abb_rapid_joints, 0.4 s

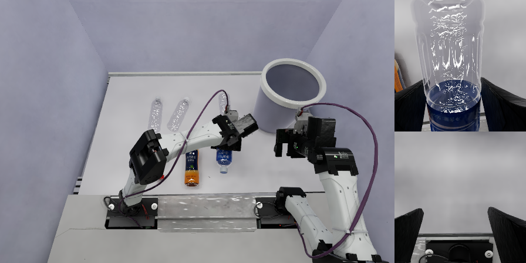R joints -3 42 51 -59 -3 -2, 186 -304 186, 63 1 -78, 1 -100 0, 86. L joints -64 118 101 -56 -22 -53, 232 -78 114, 47 -9 -88, -13 -99 3, 65. Camera -113 42 851, 49 0 -87, -1 -100 0
T_ROB_R: MoveAbsJ [-2.6,42.1,51.3,-59.5,-3.0,-1.7], vmax, fine, tool0;
T_ROB_R: g_MoveTo 85.9;
T_ROB_L: MoveAbsJ [-64.3,117.5,101.4,-56.1,-22.2,-53.2], vmax, fine, tool0;
T_ROB_L: g_MoveTo 64.8;

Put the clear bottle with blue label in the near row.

T_ROB_R: g_MoveTo 86.1;
T_ROB_L: MoveAbsJ [-68.9,120.0,90.2,-49.5,-27.3,-66.0], vmax, fine, tool0;
T_ROB_L: g_MoveTo 23.7;
